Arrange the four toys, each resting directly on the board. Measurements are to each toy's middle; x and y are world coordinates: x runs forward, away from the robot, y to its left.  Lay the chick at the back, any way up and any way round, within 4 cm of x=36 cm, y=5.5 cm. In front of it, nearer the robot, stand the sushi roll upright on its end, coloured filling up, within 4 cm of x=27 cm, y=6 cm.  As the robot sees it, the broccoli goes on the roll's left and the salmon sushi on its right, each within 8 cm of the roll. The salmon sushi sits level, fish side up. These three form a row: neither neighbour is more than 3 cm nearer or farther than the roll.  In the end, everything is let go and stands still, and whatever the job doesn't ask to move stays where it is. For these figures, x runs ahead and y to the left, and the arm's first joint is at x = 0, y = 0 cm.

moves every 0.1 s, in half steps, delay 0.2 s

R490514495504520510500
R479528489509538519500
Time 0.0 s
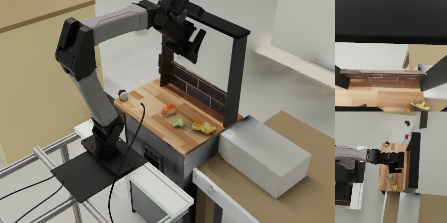C538 R518674545552568552569502428074

R463552483511560533500
R444578481509570543500
R437598482506578551500
R436610477501582554500
R437612476496584552500
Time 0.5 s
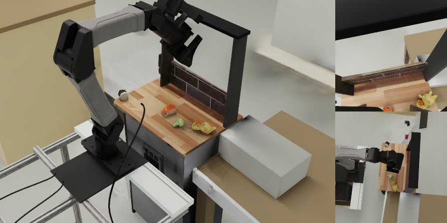C538 R514677546556570545549516414074

R442618478492586553500
R444622478485586552500
R447622475481588550500
R450616475475588544500
R451610477471588540500
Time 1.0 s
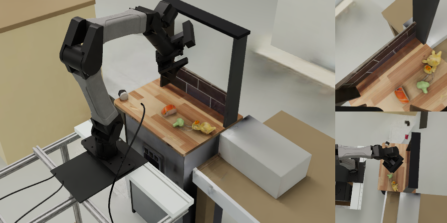C538 R505691548551583524502527404074

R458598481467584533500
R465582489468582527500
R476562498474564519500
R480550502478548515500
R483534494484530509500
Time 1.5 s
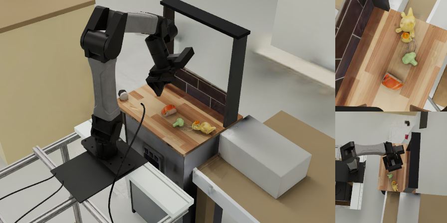C538 R499709549534594491454508412074

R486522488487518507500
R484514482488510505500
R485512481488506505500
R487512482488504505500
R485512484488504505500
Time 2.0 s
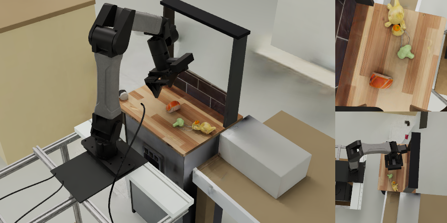C538 R498713551530594483441504420074

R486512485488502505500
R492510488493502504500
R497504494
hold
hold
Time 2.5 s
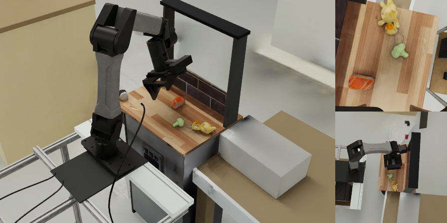C538 R496714550527594478439499421074

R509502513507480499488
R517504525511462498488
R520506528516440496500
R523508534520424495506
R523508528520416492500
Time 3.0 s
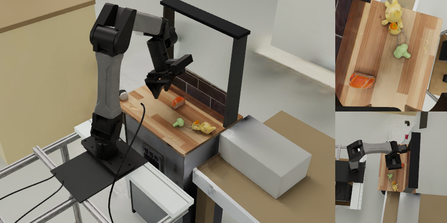C538 R497714550528594480443499418057

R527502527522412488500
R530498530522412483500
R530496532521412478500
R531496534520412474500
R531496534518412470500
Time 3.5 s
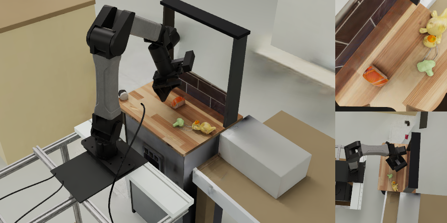C538 R500718553535593501489506401062

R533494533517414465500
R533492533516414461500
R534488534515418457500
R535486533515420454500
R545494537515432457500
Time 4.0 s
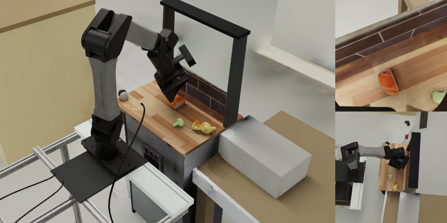C538 R503720555542588524537508407062

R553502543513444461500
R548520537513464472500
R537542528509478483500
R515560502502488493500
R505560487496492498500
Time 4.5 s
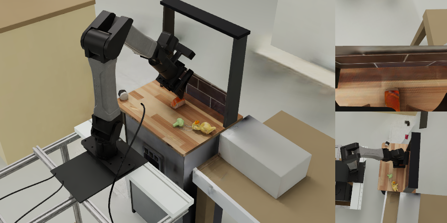C538 R510722561547578542565502424062

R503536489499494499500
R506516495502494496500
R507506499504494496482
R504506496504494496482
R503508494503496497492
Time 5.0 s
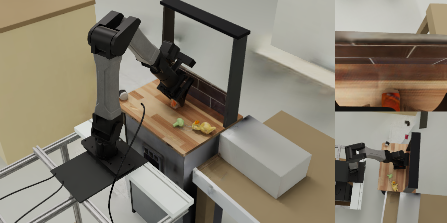C538 R511730560546579540566500425062

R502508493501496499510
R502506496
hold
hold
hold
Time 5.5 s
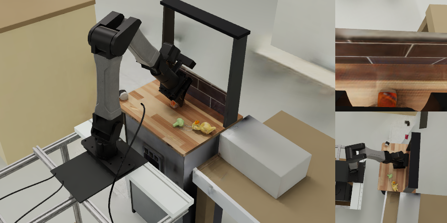C538 R511731559547578541567499426043

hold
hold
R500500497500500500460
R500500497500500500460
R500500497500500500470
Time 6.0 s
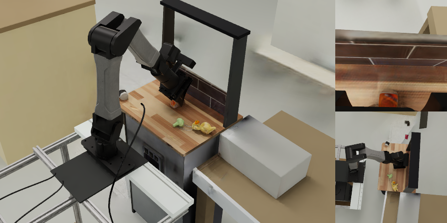C538 R511731560546578543568500427037

R500500497499500499476
R500500497499500499476
R500500497499500499476
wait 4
R491476490494500505490
R484450479488500508490
R474430454493496507490
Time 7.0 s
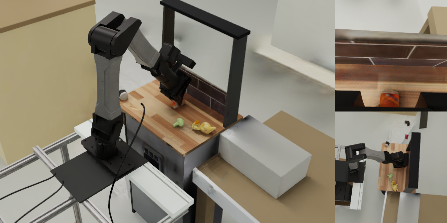C538 R511731560546578543568500427025

R471414439500494503490
R463438406504494502490
R446482373501494504490
R439524366494494508490
R446534382494494508490
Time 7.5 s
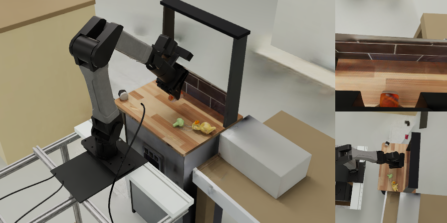C538 R508718549548576545569500427025

R474532439501496501490
R495530483507496496490
R499536501504496499490
R501532504503498500490
R507514507
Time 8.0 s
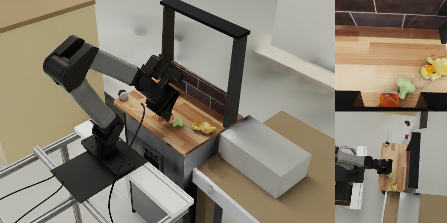C538 R500726529546578542568499427025

R511500512
R512490516507500496490
R511490515506500497490
R507492513
R505494512
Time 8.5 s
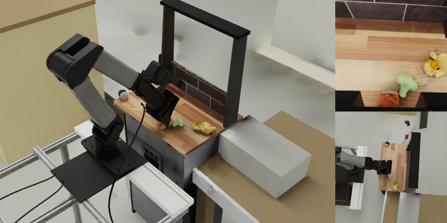C538 R500730528545579541568499427025

R505498512504500499522
R505500512504500499522
R504500510504500499521
R501500507
hold
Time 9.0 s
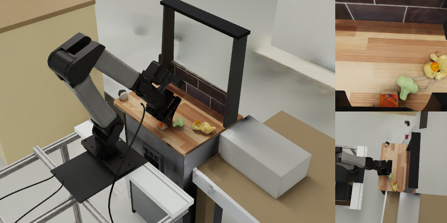C538 R501730529546578542568499427046

hold
R496502501
R494504500
R496504498
R496504498
R496502498
R496502498
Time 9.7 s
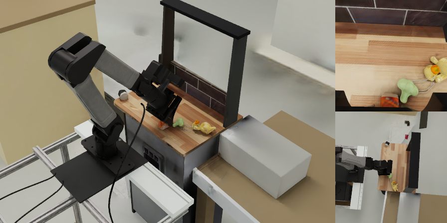C538 R501730530546577543569500427045

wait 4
R489486488494502505500
R478472476488502511500
R480436478483500508521
R492402488481498503521
R478408517470482497511
R456438532453466497500
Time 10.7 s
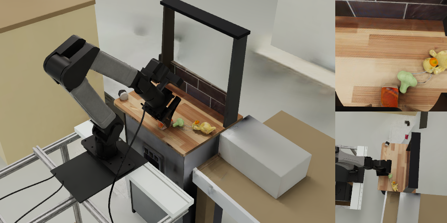C538 R499726528543581541569500427063

R429478538439452502500
R426496532433450504500
R434494531438448503500
R436486537442442502500
R436482543446436506500
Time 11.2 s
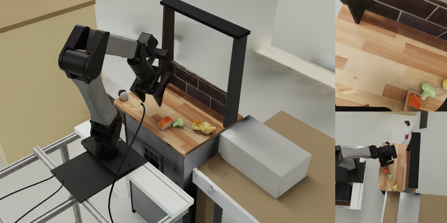C538 R489717540532589534585489449066

R433484545450432511500
R429484546453430516500
R423484546455428522500
R422484548459428524500
R424484548464428525500
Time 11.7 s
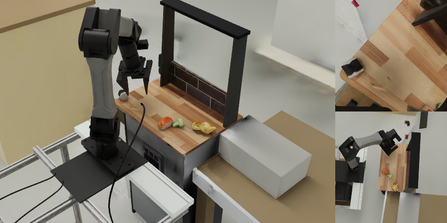C538 R474716555514598513599486494066

R441486546474442519500
R458488544484454512500
R479490522490470507500
R490490507491480502500
R496490496493486501500
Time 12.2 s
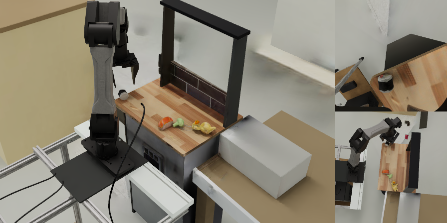C538 R462716567501600501596499529066

R497490497493490501500
R496492501496490501500
R496492504497490500500
R497494503499492501500
R499496501
